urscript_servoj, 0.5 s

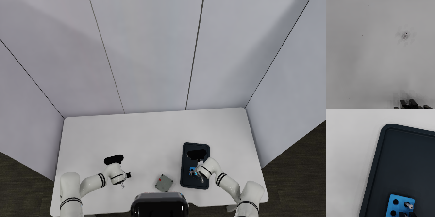R joints 30 103 -132 -66 35 55 40, 336 -201 35, 21 2 -98, 11 -99 0, 11. L joints -45 -99 157 67 -41 -51 -82, 320 206 29, 20 5 -98, 25 -97 0, 10. Camera -9 -13 1401, 49 -1 -87, -3 -100 0
servoj([0.5260, 1.8044, -2.3092, -1.1513, 0.6046, 0.9682, 0.6966]) # right
rq_move(209) # right
servoj([-0.7908, -1.7278, 2.7386, 1.1663, -0.7099, -0.8839, -1.4362]) # left
rq_move(213) # left

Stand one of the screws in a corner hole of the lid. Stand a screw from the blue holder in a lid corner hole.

servoj([0.5333, 1.8136, -2.3117, -1.1347, 0.5994, 0.9658, 0.6981]) # right
rq_move(255) # right
servoj([-0.7752, -1.7438, 2.7094, 1.1533, -0.6939, -0.8936, -1.4071]) # left
rq_move(255) # left
